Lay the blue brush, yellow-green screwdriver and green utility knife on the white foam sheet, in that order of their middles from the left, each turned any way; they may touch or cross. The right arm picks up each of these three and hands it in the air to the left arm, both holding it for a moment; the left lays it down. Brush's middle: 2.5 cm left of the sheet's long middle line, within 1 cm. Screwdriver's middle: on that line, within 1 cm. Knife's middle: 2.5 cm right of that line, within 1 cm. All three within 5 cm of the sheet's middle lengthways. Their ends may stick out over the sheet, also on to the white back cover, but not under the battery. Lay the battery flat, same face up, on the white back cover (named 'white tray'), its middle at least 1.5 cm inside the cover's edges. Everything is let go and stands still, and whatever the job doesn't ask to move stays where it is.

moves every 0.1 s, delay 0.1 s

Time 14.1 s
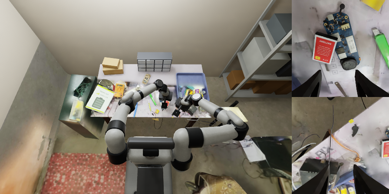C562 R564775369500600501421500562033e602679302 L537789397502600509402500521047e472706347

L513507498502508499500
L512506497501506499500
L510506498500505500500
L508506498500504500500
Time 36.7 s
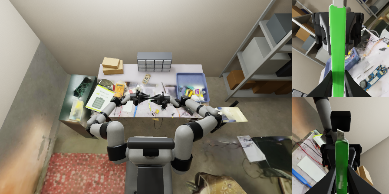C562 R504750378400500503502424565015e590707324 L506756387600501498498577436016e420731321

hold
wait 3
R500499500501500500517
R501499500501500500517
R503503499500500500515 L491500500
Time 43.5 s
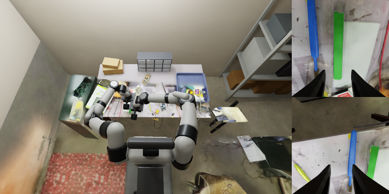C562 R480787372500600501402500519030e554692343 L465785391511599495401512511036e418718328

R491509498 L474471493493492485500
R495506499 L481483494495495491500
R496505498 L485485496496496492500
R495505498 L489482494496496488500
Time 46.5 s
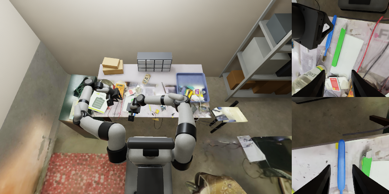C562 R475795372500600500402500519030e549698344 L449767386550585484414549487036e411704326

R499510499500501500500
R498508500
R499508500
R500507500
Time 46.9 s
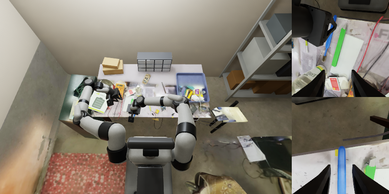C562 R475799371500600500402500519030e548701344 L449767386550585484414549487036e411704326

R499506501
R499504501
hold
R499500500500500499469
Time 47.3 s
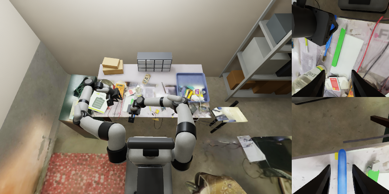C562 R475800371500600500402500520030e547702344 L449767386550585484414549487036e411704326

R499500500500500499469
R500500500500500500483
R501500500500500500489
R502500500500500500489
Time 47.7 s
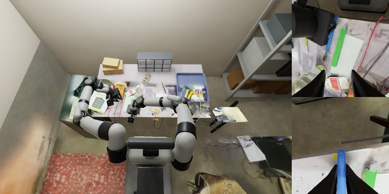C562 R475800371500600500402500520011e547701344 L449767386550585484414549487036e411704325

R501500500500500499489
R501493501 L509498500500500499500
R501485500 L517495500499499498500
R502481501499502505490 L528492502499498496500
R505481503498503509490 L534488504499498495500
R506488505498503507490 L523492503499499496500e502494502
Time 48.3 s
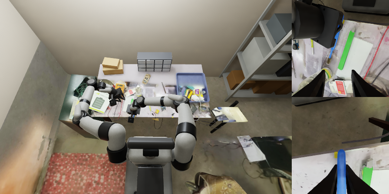C562 R475795370495600499402495521011e551699344 L458765385554582482416552485036e411703325

R510487504497504510490 L523492503498498495500
R510481501496505517490 L530491504497496492500
R520479504495506520490 L537490503496495488500
R526481506495507519490 L537490502496495487500
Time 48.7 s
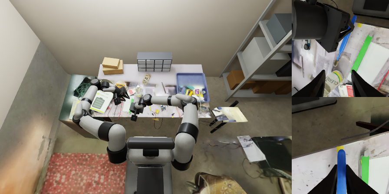C562 R479790370475597494406477526011e562697341 L467761386563576482422559478036e412702326

R526480505495507519490 L532492501494494486500
R522479502495506520490 L530495500493494485500
R522480503495506520490 L527497500493494484500
R522479503494506519490 L525497501493493484500e501523498
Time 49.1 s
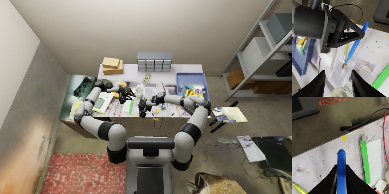C562 R489782371449586492418455535011e577695335 L478757386578560482437571468036e413706326

R519477504494506519490 L523498501493493484500e501525496
R517475506495507520490 L522499500492493484500
R516474507495507520490 L521499500492493484500
R516474507494507519490 L520497501493493483500
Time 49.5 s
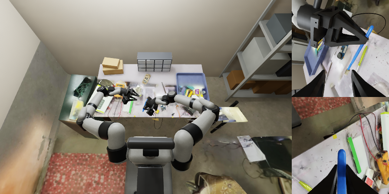C562 R495773372427568490436437544011e585696329 L486757386590540485457578454036e414713325

R514473509494506519490 L519498500493493484500
R512472509495506520490 L517499501493493484500
R510473510495507520490e511512491 L515499501494494485500
R509475509495506518490 L514499501495495486500
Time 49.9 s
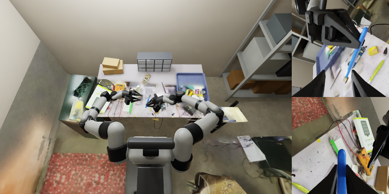C562 R499762374411545493458426552011e589698325 L491756386598520491479580444036e415720323

R506484506496504512490 L510499501496497491500e504518495
R505487505496504512490 L508498502497497493500e503515495
R504483506496505514490 L508499500497497493500
R505486506497505513490 L509500500497497493500
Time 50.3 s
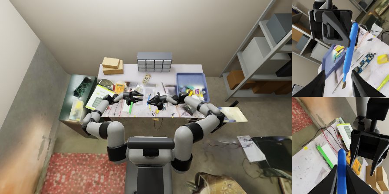C562 R501756376404528495475423558011e591702324 L494756386599509494490579439036e416725322

R505488505497504512490 L508499501498497495500
R504489505497504512490 L507497503499498496500
R503491505497504511490 L507498502499499497500
R502492504498503510490 L506500501499499497500
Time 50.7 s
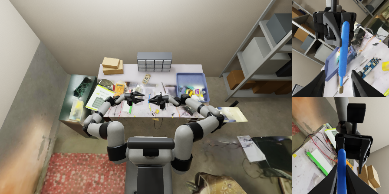C562 R503753377401513499489422562011e592706323 L496756386600503496495578437036e416728321

R502492504498503508490 L505500501499499497500
R501490504498502508490 L506499502499499498500
R501490504499502508490 L506498502499499498500
R501492505499502507490 L505499502
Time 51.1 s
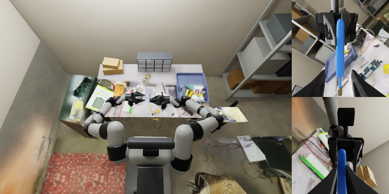C562 R504750378400504502498423564011e592709322 L497756386600502497497577436036e417729321

R500495502499501504490 L504499501
R500496502 L504499501
R499495502 L503499502
R500495502 L503499501
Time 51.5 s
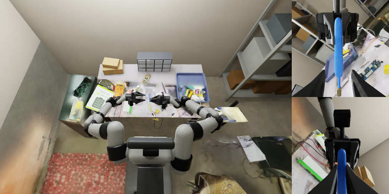C562 R504750378400501502500424565011e591710322 L497756386600501497497577436036e417729321

R500496503 L503499501
R500497502 L502499501
R499497501
R499497501
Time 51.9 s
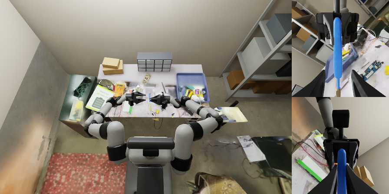C562 R504750378400501503501424565011e591710322 L498756386600501497498577436036e417729321

R500498501
hold
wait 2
L506499501
L511498501
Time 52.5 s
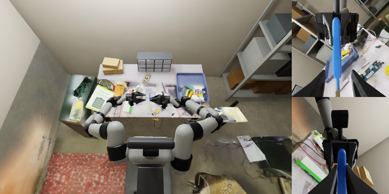C562 R504749378400500503502424565011e591710322 L498756387600500498498576436036e418729321

L514499499
L513502498
L511503498
L510503498
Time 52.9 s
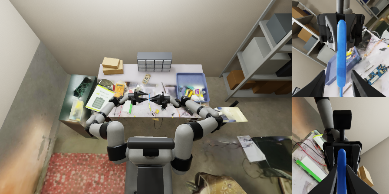C562 R504749378400500503502424565011e591710322 L503754387600499498499577436036e419730321

L509503498
L508503498
L507503498
L506503498
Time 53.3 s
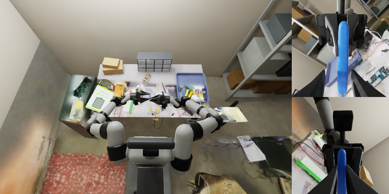C562 R504749378400500503502424565011e591710322 L506754387600499498500577436036e420731322

L504503498
L502503498
L501504498500501501463
L501504497500501501463
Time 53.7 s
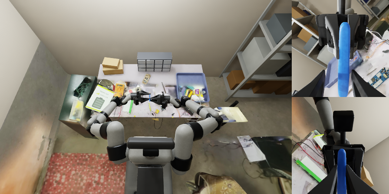C562 R504749379400500503502424565011e591710322 L507754387600499498499577436023e420732322

L501502498500500500477
R500502498 L500501499500500500486
R500502498 L500501499500500501486
R500502499 L500501499500500501486
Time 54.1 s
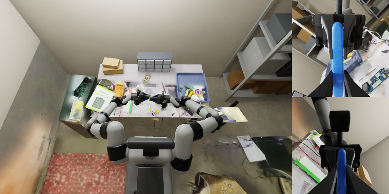C562 R504749379400500504503424565011e591710322 L507755387600499498499577436014e420732322

R500502499
hold
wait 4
R500500499501500500516
R501500500501500500516
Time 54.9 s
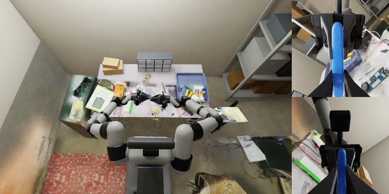C562 R504749379400500503502424564012e591710322 L507755386600500498498577436014e420731322

R506503502500500500514 L491500500
R512506504 L481500501
R509516505501500498500 L470505497503502505490
R502522506502499496500 L464513492505504511490
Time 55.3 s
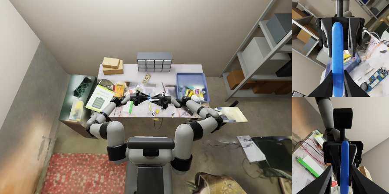C562 R507752379400501502500423564026e591711323 L503756385600502496496577436014e418730321

R497517504502498497500 L470509494505504510490e489493494
R496515504503497495500 L471510493505504510490e490495493
R497516505504497492500 L470515489505504511490
R498516506504497492500 L470518486504505512490
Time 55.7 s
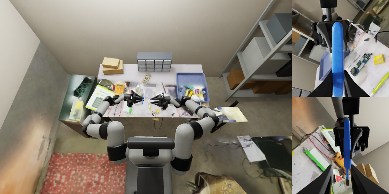C562 R506760380400509498491422561026e588714325 L492761382598517491481580443014e414727319

R498517506506496489500 L468519491505505513490
R499517507508494487500 L467520495507506514490
R499512507506495490500 L473515499506504512490
R499511508506496489500 L475515501506505513490
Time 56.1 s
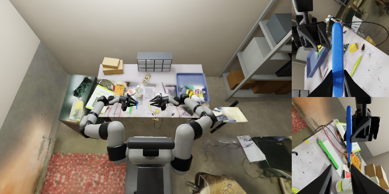C562 R505768381404525492475420555026e585714328 L481769379593534486463579451014e412724319

R499516506508494485500 L472519501507507516490
R499517507510493483500 L469520506508507518490e504501506
R499516506509492483500 L475517506509508516490e505504507
R500514505509492483500 L481517505508508516490
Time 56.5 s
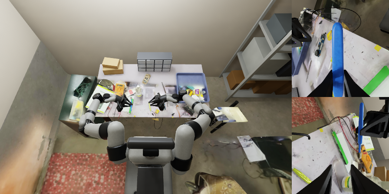C562 R504775381413547485452423542026e582712330 L469776380580557482441573465014e413723320

R501514505509493483500 L481519504507508517490
R501513505509493483500 L482515505508508517490
R499511504509492484500 L483511508509508516490
R498509504509491484500 L486512505509508517490
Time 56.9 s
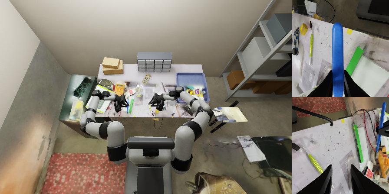C562 R505782382429569483430434528026e580708333 L462784381562576481421558479014e414724322

R499509504509492483500 L488513503508508517490
R499508504509492484500e494492505 L488511503508508516490
R500507504509492484500e494493504 L486514503507507517490
R500507504509492484500 L490512503508507517490
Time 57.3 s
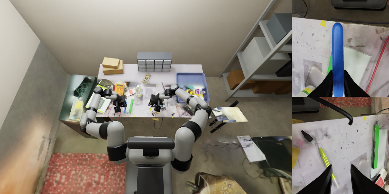C562 R506787382450585484413452512026e577705336 L456789383539591485408539496014e414725321

R500505504510492484500 L493510503508507517490
R499504504510492484500 L493510502507507517490
R499504504509492483500 L492511501507507518490
R499504505509492483500 L494511500507507516490e498498498
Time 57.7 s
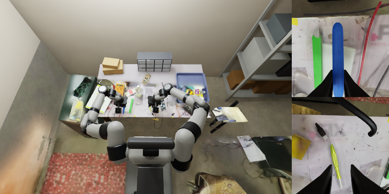C562 R507791382475596490403474497026e573702338 L454792384514599494402515509014e414727320

R498502504508492486500 L497510499506506514490e498497498
R498500503506495491500 L496504500504503509490
R498500504505497493500 L494501503502501504490
R500501504504497493500 L494504502
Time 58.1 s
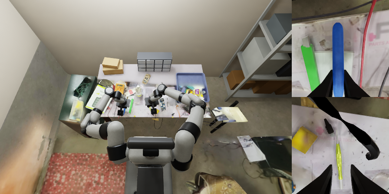C562 R507792383491600496401491488026e569700340 L455796383502600500401502516014e414727319

R499501503504496493500 L496505502
R499501503504497495500 L499505501e499497501
R500502504503499496500 L500506499e499496501
R501502504502500498500 L498504499
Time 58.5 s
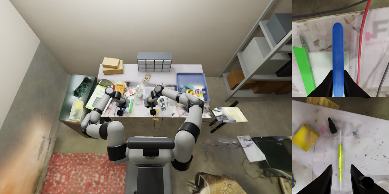C562 R507793383499600499401499483026e567700340 L455798383502600499402502518014e414728320

R498500503 L495500503
R500499503 L496499502
R500499503 L496499502
R500499502 L497499502
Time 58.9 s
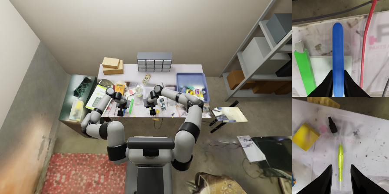C562 R506793383500600500402500482026e566700341 L454798383502600499401502517014e414727320

R500499502 L497499502
L497499502
L498499501
hold
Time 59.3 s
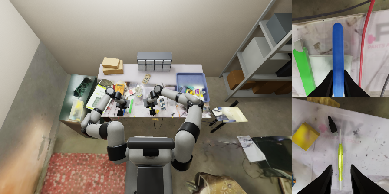C562 R506794383500600500402500482026e566700341 L454798383501600499401501517014e414727320

hold
hold
hold
R500505500 L499500500500500501490
R501510500
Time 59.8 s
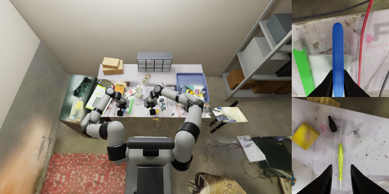C562 R507794384500600501402500482026e566700341 L454798384501600499401501516014e414727320

R501512499 L498500500
R498513496 L498501500
R497511496 L498501499
R497510497 L497501499e497491501
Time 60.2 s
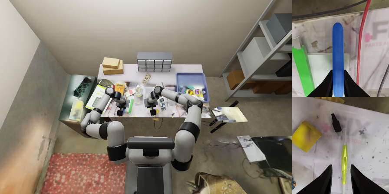C562 R508797384500600501401501483026e566702341 L453798384501600499401501516014e414726320

R497509497 L497501500e496490501
R498509497 L496500501
R498506497 L498500501
R498504497
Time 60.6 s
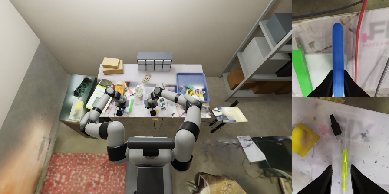C562 R508800384500600501401501483026e565703341 L452798384501600499401501516014e413724321

R497502497499501500479 L500501500501500501514
R497502497499501500479 L500501499501500501513
R498502497499500500490 L500501499500500500512
R500501498
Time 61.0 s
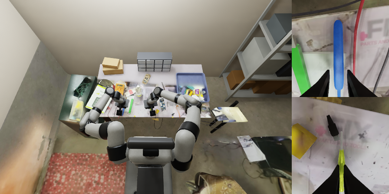C562 R507800384500600501401500483006e565704341 L452798385500600501401500516025e413724320

R500501498
R500501498
R501501499
R501494499 L501492499
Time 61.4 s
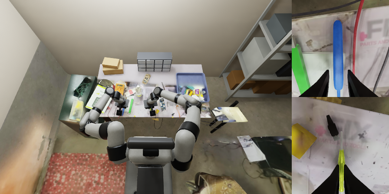C562 R507800384500600501401500483006e565703341 L452798384500600500401500516026e413723320

R501486499 L500485499
R500483500499501504500 L502480501499499498500
R502482502498503507500 L502479504499497496500
R503482502495506512500 L508480502496495490505
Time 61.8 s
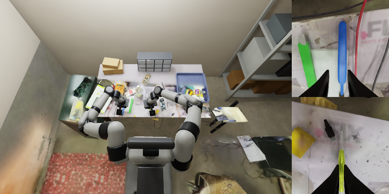C562 R506796382495600497401495486006e567702340 L454791384505600499401505515026e412720321

R501479502494508515500 L510483501493493486505
R500477502494509517500 L516482501492492483500
R501477499493508517500 L521480502493493482500
R501476498492508517500 L524481501493493482500
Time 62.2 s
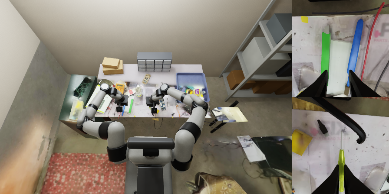C562 R506788382472596490404472498006e574700337 L459785384526596490404526502029e412716323

R500476498492508517500 L524482501492493482500e504492507
R499476498493508518500 L525482502492493482500
R500476498493508518500 L525480504493493483500
R501476498492508517500 L526480503493493482500
